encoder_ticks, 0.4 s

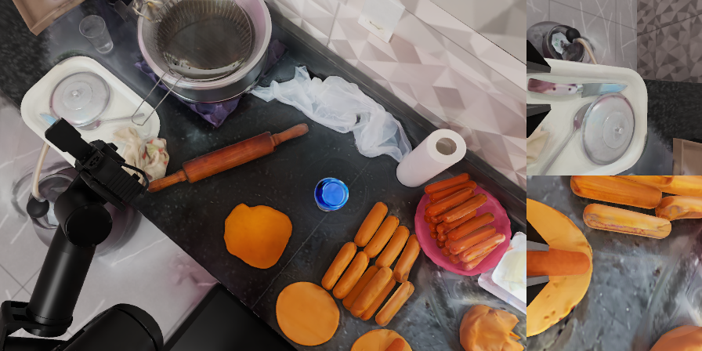R joints 3 -67 47 -138 -94 16 -59, 258 -176 32, 43 14 -89, 4 -99 -13, 23. L joints 34 20 43 -128 86 24 90, 179 613 128, -1 71 -70, 100 1 0, 31. Camera 204 134 1026, 20 16 -97, 64 -77 0
2085,1288,2582,475,983,2236,1376,23,2440,2270,2534,588,3023,2317,3071,31

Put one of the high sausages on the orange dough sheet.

2089,1290,2582,475,987,2234,1379,38,2440,2270,2534,588,3023,2317,3071,31
